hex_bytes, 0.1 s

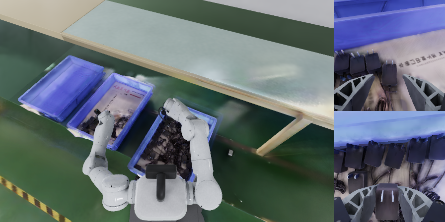R 35 1177 650, -6 100 4, 56 0 83, 32. L -527 1179 709, -53 70 48, 67 0 74, 47. Camera 1251, 1 84 55, 100 -1 0

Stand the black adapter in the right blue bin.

7F380286C800800800C437D47FB8518057FA80367A
